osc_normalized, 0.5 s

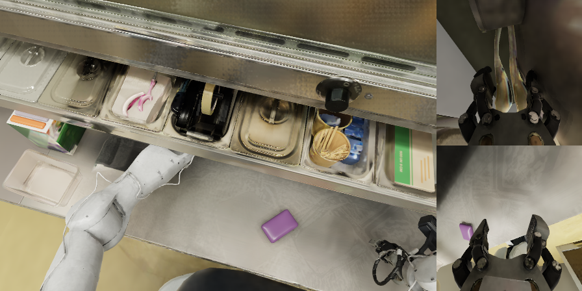R 338 -368 97, 32 -2 -95, -57 -80 -17, 83. L 741 247 47, 98 6 -20, -20 8 -98, 67. Camera 182 27 864, 41 11 -91, 26 -97 0

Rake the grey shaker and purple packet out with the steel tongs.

[0.000, 0.000, 0.000, 0.000, 0.000, 0.000, -0.40, -0.074, -0.309, -0.001, 0.000, 0.009, -0.406, 0.53]
